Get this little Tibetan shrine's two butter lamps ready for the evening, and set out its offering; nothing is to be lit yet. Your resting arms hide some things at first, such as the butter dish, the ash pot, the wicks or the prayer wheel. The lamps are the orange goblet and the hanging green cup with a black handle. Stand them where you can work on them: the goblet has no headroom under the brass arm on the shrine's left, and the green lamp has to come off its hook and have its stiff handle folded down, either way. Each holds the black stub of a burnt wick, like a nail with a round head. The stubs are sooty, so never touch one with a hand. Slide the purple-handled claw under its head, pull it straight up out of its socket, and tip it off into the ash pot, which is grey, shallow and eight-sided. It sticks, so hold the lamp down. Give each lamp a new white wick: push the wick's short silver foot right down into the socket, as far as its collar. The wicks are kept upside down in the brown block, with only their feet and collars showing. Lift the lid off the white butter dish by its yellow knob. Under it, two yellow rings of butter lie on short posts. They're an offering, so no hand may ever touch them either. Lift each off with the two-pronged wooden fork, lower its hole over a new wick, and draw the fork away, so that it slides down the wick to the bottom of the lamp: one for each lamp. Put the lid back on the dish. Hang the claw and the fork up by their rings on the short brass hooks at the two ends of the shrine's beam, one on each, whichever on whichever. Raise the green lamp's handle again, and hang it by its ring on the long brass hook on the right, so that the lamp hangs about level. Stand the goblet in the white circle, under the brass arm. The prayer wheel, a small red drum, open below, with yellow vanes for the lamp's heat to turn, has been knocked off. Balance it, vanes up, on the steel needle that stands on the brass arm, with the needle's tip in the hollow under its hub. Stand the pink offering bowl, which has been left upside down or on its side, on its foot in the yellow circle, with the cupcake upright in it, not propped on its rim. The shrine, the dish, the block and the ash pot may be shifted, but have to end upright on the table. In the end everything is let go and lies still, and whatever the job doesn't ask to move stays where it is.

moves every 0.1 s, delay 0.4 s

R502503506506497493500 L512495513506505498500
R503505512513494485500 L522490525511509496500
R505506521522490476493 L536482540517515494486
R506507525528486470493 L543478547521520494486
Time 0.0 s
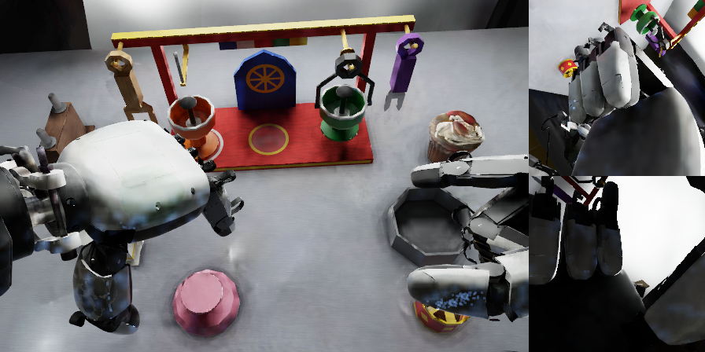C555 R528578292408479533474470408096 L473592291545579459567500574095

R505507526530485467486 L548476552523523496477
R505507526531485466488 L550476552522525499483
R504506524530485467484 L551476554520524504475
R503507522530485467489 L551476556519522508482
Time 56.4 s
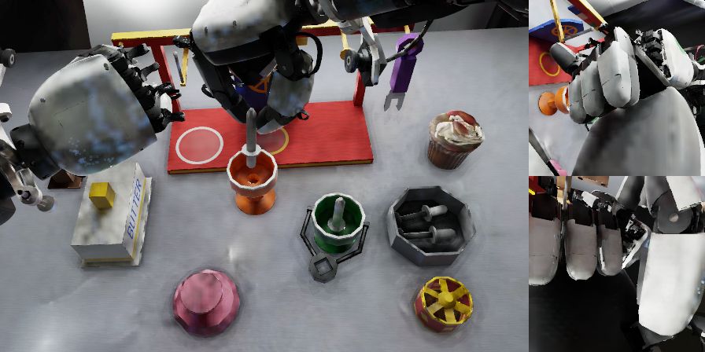C555 R491583325469583453583499445006 L455588340514581556596474513030

R500512499 L497507509502501504500
R499505499 L500504504
L502502500
L502502499
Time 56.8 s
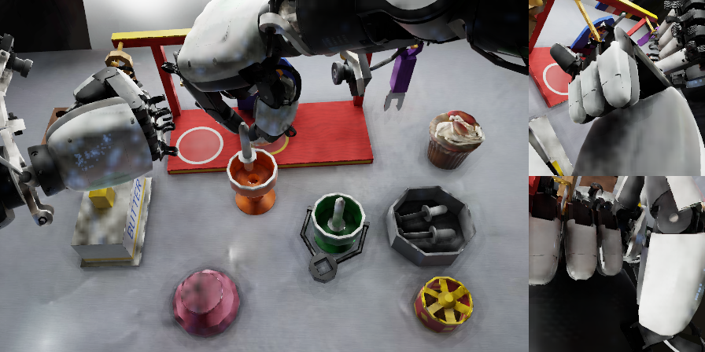C555 R490589326473587459584501445006 L450593345497572570600499505030

L502501499
L502501499
hold
hold
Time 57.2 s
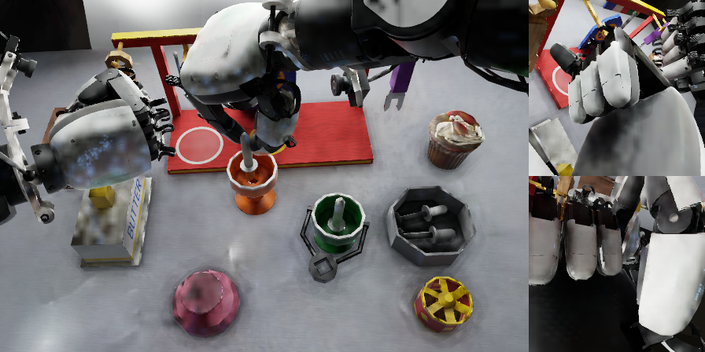C555 R490591325473587459584500445006 L450594346496571570600500505030

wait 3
R502501501 L501502505
R504502503498500500498 L501504509
R504505502 L500505514
R503507502 L498505516
R501508500 L498503514
R500509498 L499502511
R500509498 L499501508
R500509499 L499501506
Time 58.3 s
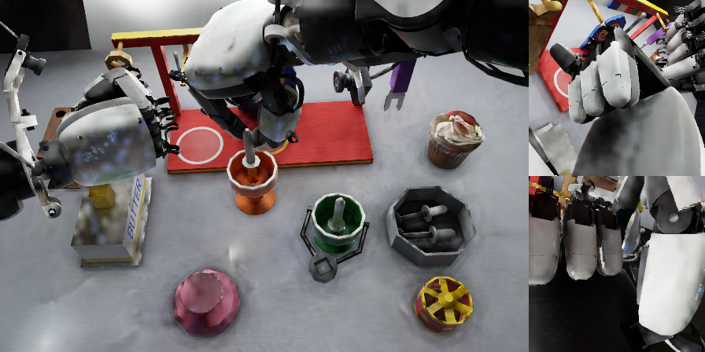C555 R491591327472586458583500445006 L450597350497572569600500505030

R500507499 L499500504500499499468
R500504499 L500500503500499499468
R500502499 L499499502501500500482
L499499501501500500487
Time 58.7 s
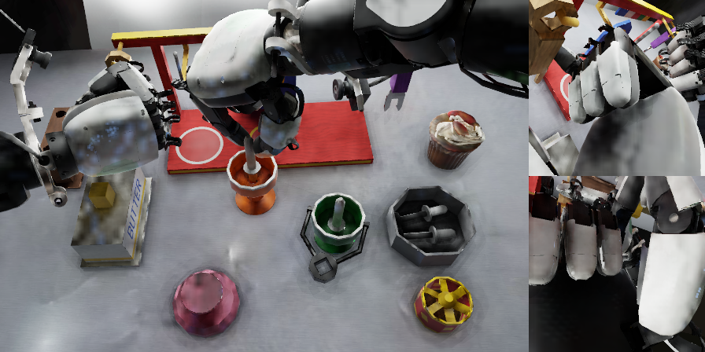C555 R490594326472586457584500445006 L450598353497572570600500505030

L499499501500500500487
L499499501500500500487
hold
hold
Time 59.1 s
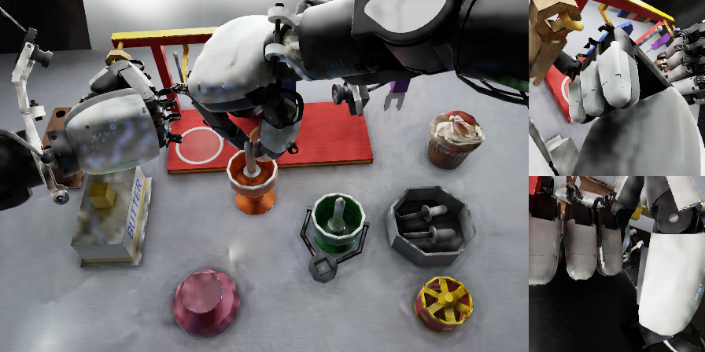C555 R490595326472586457583499445006 L450598353497572570600499505017

hold
R500505500
R500510500
R502513498499499499498
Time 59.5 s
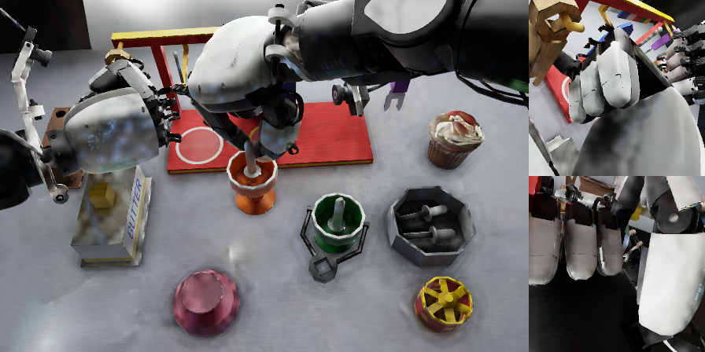C555 R490595326472586457583499445006 L450598353497572570600499505017

R503514497
R504513496499498498498
R505513494499498497498
R504512494499498497498
R504511495499498497498
